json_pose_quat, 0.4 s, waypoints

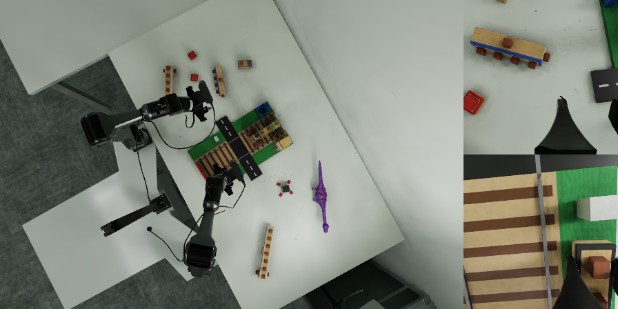R 256 -35 35, 19 0 -98, -1 -100 0, 31. L 328 270 139, 49 -3 -87, -7 -100 0, 41. Camera 294 -5 1331, 2 4 -100, 88 -47 0
{"right": {"position": [0.256, -0.035, 0.035], "rotation": [0.001, -0.996, 0.003, -0.095], "gripper": 0.031}, "left": {"position": [0.328, 0.270, 0.139], "rotation": [0.008, 0.966, -0.033, 0.255], "gripper": 0.041}}

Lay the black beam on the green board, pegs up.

{"right": {"position": [0.256, -0.035, 0.023], "rotation": [0.002, -0.995, 0.003, -0.096], "gripper": 0.000}, "left": {"position": [0.325, 0.302, 0.139], "rotation": [-0.021, 0.969, 0.104, 0.222], "gripper": 0.055}}
